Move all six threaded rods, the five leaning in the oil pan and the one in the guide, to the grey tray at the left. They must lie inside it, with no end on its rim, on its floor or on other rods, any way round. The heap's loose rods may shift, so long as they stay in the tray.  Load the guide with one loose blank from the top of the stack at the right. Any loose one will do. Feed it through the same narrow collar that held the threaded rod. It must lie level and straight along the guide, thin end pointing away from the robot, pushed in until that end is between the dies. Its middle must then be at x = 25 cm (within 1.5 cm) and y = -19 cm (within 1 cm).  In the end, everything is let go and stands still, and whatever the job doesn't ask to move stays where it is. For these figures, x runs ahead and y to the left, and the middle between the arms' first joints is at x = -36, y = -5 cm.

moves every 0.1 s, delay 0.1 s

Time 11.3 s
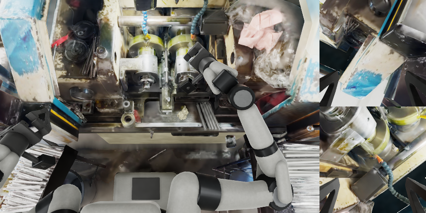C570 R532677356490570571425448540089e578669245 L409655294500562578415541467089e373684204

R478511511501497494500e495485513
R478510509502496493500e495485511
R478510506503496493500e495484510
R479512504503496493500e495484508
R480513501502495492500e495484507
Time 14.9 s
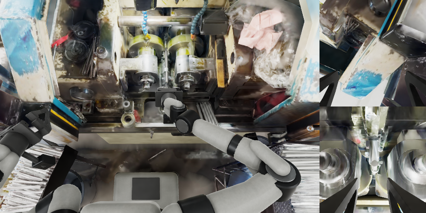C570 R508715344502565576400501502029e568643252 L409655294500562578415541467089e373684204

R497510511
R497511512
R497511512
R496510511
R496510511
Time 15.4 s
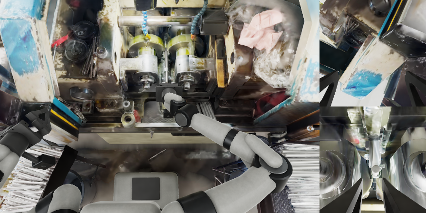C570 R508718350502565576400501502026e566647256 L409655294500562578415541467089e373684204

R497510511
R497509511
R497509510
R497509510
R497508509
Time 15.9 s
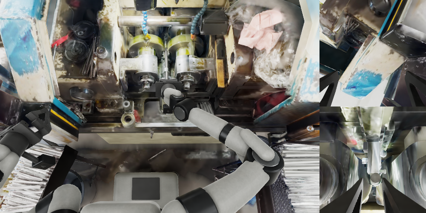C570 R508722357502565576400501502026e564651261 L409655294500562578415541467089e373684204

R497508507
R497506505
R498505503
R498503500499499500475
R498502499499500500475
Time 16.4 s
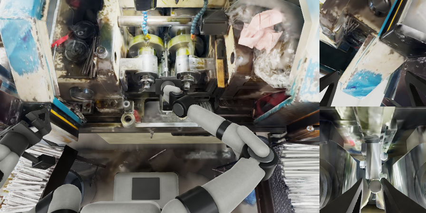C570 R507724359501565576400501501019e563653263 L409655294500562578415541467089e373684204

R499502499499500500488
R501501499499500500489
R500501499499500500489
R501501500500500500489
R501501497
R501501495
R500500489
R500500484
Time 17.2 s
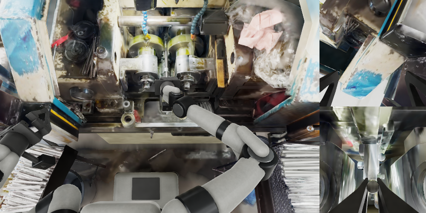C570 R507724358501565576400500501012e563652262 L409655294500562578415541467089e373684204

R500500477
R500500473
R501499469
R501499468
R501498468
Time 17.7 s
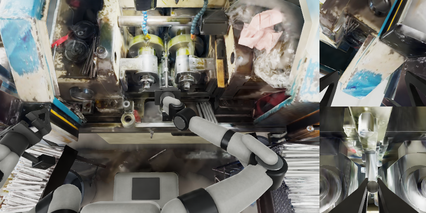C570 R507724346501565576400500501012e566650257 L409655294500562578415541467089e373684204

R501498469
R501498482
R501497485
R500497482
R501497480
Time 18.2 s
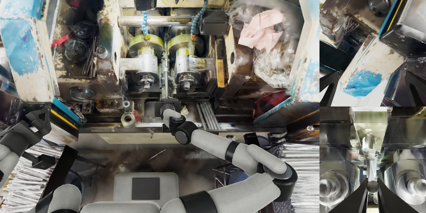C570 R507725334500566575400500500012e569647251 L409655294500562578415541467089e373684204

R501497490
R501497493
R501496492
R501496491
R502496493
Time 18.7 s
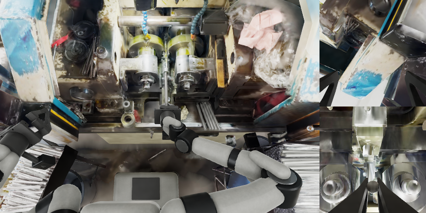C570 R506725328500566575400500500012e571645247 L409655294500562578415541467089e373684204

R502496495
R502496498e498492498
R502496497e497491498
R501495497
R498494499
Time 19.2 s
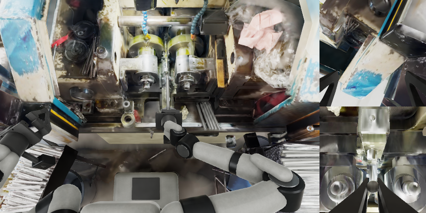C570 R508725324502566575400501501012e570643246 L409655294500562578415541467089e373684204

R498496499
R499496501
R499497501
R500497501
R500497501
R499497501
R500497501
R499496501
R500496501
R499496501
R499497501
R499497501
R499497501
R498497496500498500490
R497497490500497500490
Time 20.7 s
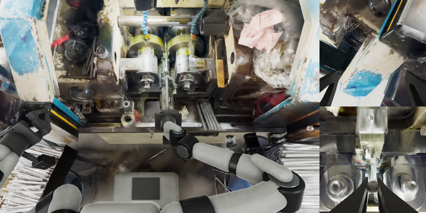C570 R507725324501566575400501501012e570642245 L409655294500562578415541467089e373684204

R496499477499493500490
R494501467497490500490
R497500477498494500490
R493499481500493500490
R486499476500489500490e497488492
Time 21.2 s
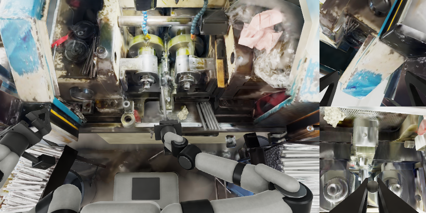C570 R504725313493567574401502488012e571639239 L409655294500562578415541467089e373684204

R485502472498489500490e496487493
R481499480500488500490
R473496485502485501490
R473502479499486501490
R473505477498486500490
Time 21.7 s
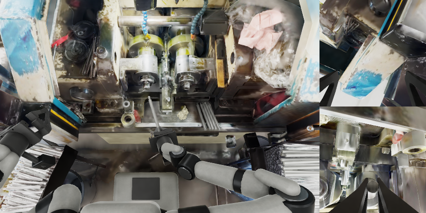C570 R495727300478569568405501468012e570637238 L409655294500562578415541467089e373684204

R470503479500485500490
R471502480499486500490
R470504478499485500490
R468505479499484500490
R470504481499486501490
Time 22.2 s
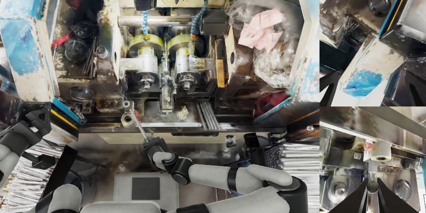C570 R482729291463569561416502446012e568639244 L409655294500562578415541467089e373684204

R470506482499487501490
R468507482499486501490
R468508483499486501490e486508527
R467507486500487501490e483509529
R464505489501487501490
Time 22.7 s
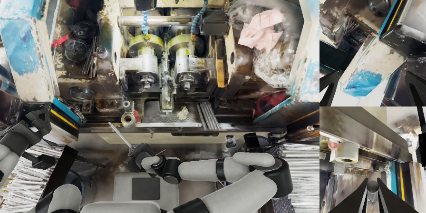C570 R468733284449569551430501429012e563644255 L409655294500562578415541467089e373684204

R464505488500487501490
R464506488500487501490
R465508487500487501490
R465507487500487501490
R464506486500486502490
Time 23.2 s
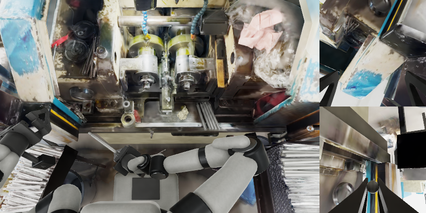C570 R451735279439568541446501416012e553650268 L409655294500562578415541467089e373684204

R463506487500486502490
R464506487499487501490e471510521
R463505487499488501490e468509520
R462504488500489501490
R464503491500490501490
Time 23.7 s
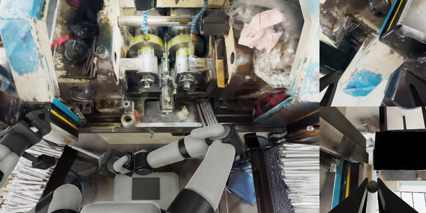C570 R436738275431567529463502407012e542656277 L409655294500562578415541467089e373684204

R463504491499492500490
R463505493498494499490
R463502495498495500490
R463501495498497500490
R463503496498498499490
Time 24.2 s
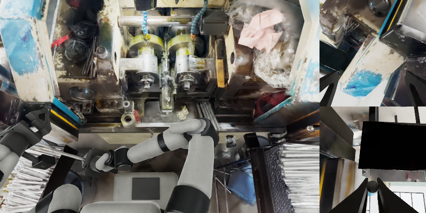C570 R418741274429567522473502404012e527663282 L409655294500562578415541467089e373684204

R463502497499498499490
R462501499499498499490
R462501499
R463500498499499499490
R463500496498498498490
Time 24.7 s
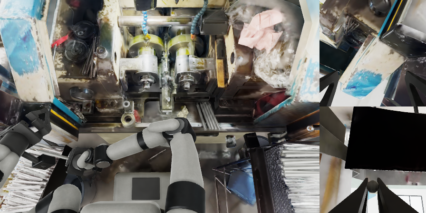C570 R400743275431569520475502403012e510669284 L409655294500562578415541467089e373684204

R461501496498498498490
R461500497
R462502495498498499490
R464505495497498498490
R469503496497499498490
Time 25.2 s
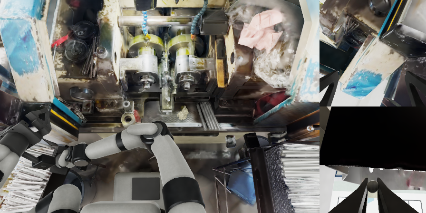C570 R383746277434572519476503403012e494672282 L409655294500562578415541467089e373684204

R476504495497499498490
R481507495497498498490
R485509496497499497490
R489508495498499497490
R491506494
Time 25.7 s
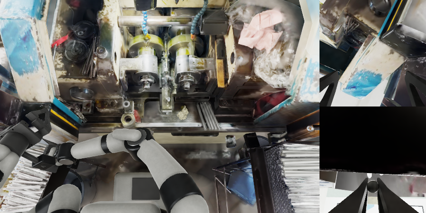C570 R375750278437576517476502403012e483675277 L409655294500562578415541467089e373684204

R493505494498499499490e494510495
R495506495e496511495
R496507496498499499490
R496505497498499499490
R496503495
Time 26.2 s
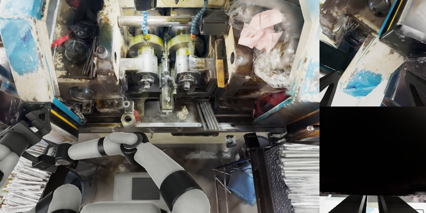C570 R373754278439577516477502403012e481677275 L409655294500562578415541467089e373684204

R497503494
R498502495
R499500496e500507498
R498499496e501507499
R499499496
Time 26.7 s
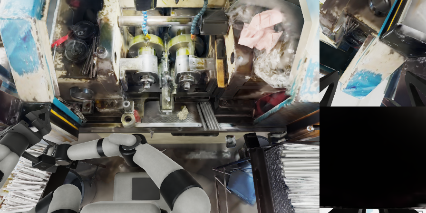C570 R373755278439578516477502403012e480678274 L409655294500562578415541467089e373684204

R500500496
R500499496
R500499497
R500499497
R500500498
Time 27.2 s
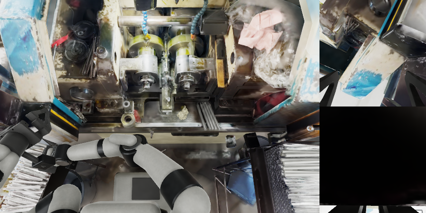C570 R373755277439578515477501403012e480679274 L409655294500562578415541467089e373684204

R500500498
R500500497
R500500498
R500500498
R500500498
R501501498
R501501498
hold
R500500498
R500500498499500499514
R499499498499500499511
R500500500499500500509
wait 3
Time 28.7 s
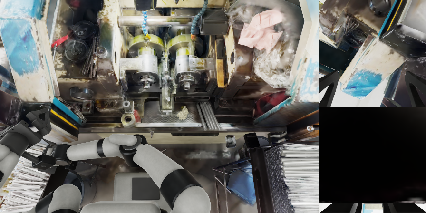C570 R372754277439578514478500403021e480679274 L409655294500562578415541467089e373684204

R501498499
R502495499
R505489499500501499500
R509486499
R516484501501502497500
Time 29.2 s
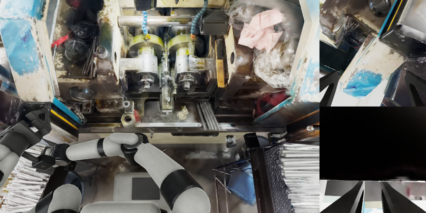C570 R372750275438578513478499402021e482679276 L409655294500562578415541467089e373684204

R523485501501502496500
R533490503502503497500e532502512
R539496504502503497500e538505512
R533503505501503497500
R533504506501503497500
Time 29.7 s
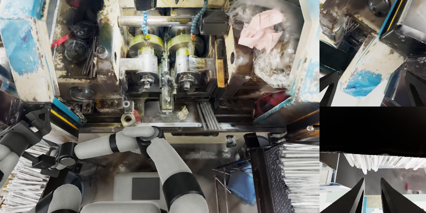C570 R385743273441579515475500403021e495678281 L409655294500562578415541467089e373684204

R536500504501504498500
R537500501500503498500
R538502505500504498500
R539500505501504498500
R537500503501504498500
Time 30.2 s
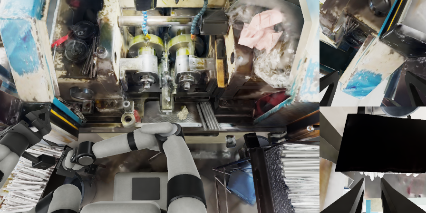C570 R402742273443580517472500404021e510676283 L409655294500562578415541467089e373684204

R537501505501505498535
R539502505500506498535
R538502506500506498522
R538502508500506497500
R540502508500507497500
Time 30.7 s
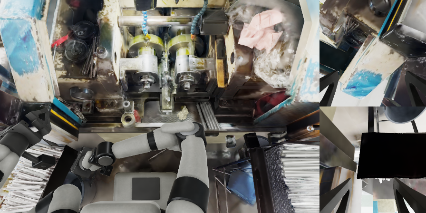C570 R417741274445581520466500406055e524673282 L409655294500562578415541467089e373684204

R538502508500507497500
R538503508500508497500
R538501509500508497500
R537501508499507497500
R538502509499508497500
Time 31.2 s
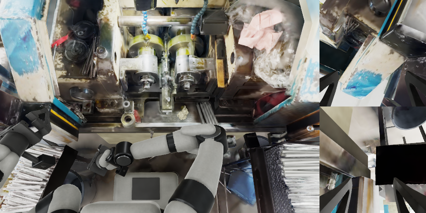C570 R436741277451584525455500411055e540667278 L409655294500562578415541467089e373684204

R539501508499508498500
R537502506499507498500
R537501508500507498500
R538500509500508498500e522476483
R536500507499507498500e520476483
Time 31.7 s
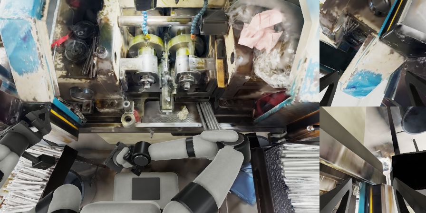C570 R454742280457585529444500417055e553660270 L409655294500562578415541467089e373684204

R536499510499508498500
R536499510499508499500
R536501509499508498500
R536501509499508498500
R535499509499508499500
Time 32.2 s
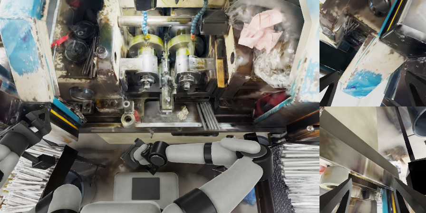C570 R471742285463587532434500425055e562651261 L409655294500562578415541467089e373684204

R535500509500508499500e510479480
R536500510500509499500e508478481
R537500512499509498500
R537500514499509498500
R536500511499509498500
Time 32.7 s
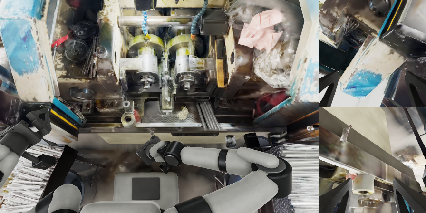C570 R487742289469588535425500434055e567643251 L409655294500562578415541467089e373684204

R537500510499509499500
R536501510499509499500
R537502510499509498500
R537501510499509499500
R535500509499508499500
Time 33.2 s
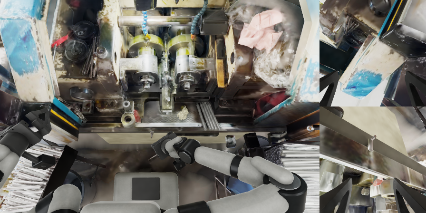C570 R504742293476590537417500445055e570638243 L409655294500562578415541467089e373684204

R536501510499509499500
R536501510499509499500
R535501510499508499500
R535502510499508499500
R536502510499508499500
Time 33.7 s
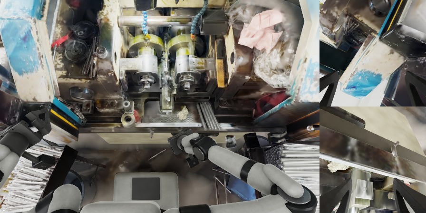C570 R519743297481591538411501455055e571636237 L409655294500562578415541467089e373684204

R534503509499507499500
R533503508498508499500
R534504507498508500500
R533504506498507500500
R534506505498508499500
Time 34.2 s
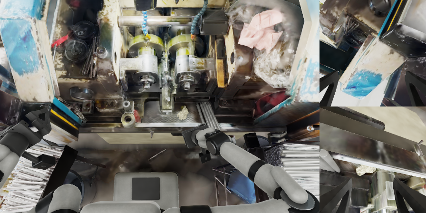C570 R537744303487591539406501467055e572635235 L409655294500562578415541467089e373684204

R532505506498508500500
R531504505498507500500
R520503501498504499500
R515503500498503499500
R514503502499503500500
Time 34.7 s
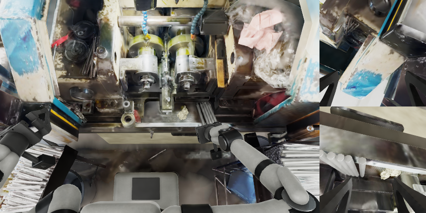C570 R548745306492592538403501475055e572636235 L409655294500562578415541467089e373684204

R516503503499504500500
R512503501499503500500
R509503500499503500500
R509502500
R508502501499502500500
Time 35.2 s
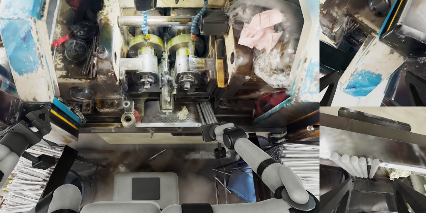C570 R554746307494592538402502480055e572636235 L409655294500562578415541467089e373684204

R508502501
R508502500499502500500
R506502499
R503502499
R501502498
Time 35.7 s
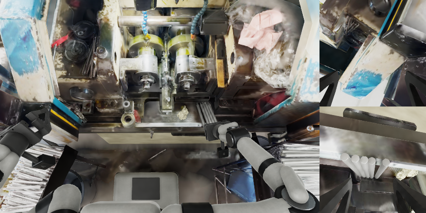C570 R557746308495592538402502482055e572637236 L409655294500562578415541467089e373684204

R500502498
R500501498
R500501498
R500501498
R500502498
R500501498
R500501498
hold
R500501498
R500501498
hold
R499502501
R498503502499501501500
R496506505
R495507509500501500500
R493508510
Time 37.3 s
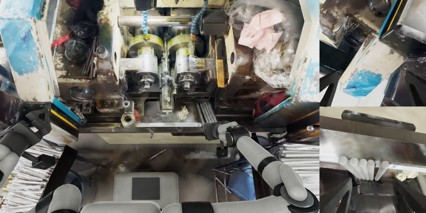C570 R556748309493593536401500483055e572638237 L409655294500562578415541467089e373684204

R494510510501502499500
R497511508
R499510507
R501510505
R501509504
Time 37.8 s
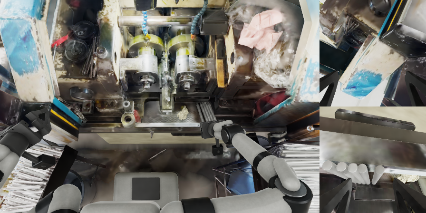C570 R554753311494593536401499485055e572641241 L409655294500562578415541467089e373684204

R501510504
R501510504
R501510502
R499510500
R500507501
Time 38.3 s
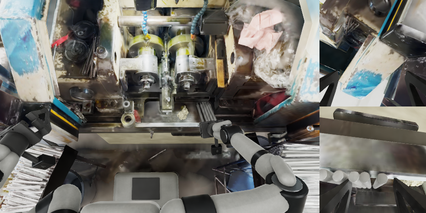C570 R554756312494593537401499485056e572643243 L409655294500562578415541467089e373684204

R501505502
R501502503501500499460
R501501503501500499460
R500500502501500499460
R500501502500500499465
